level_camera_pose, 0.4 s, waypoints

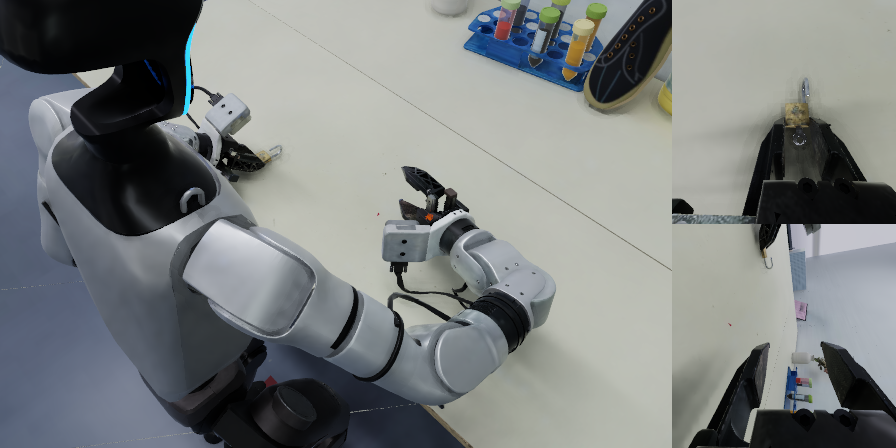R 95 568 499, -48 19 86, 1 -97 22, 49. L -134 658 641, 61 65 45, 62 -4 -79, 23. Camera 669, 0 79 61, 100 0 0
R524642375452519586501403522049 L466665410561565545562496421023

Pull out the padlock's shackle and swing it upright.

R524642375452519586501403522050 L467665411562564545562496421000
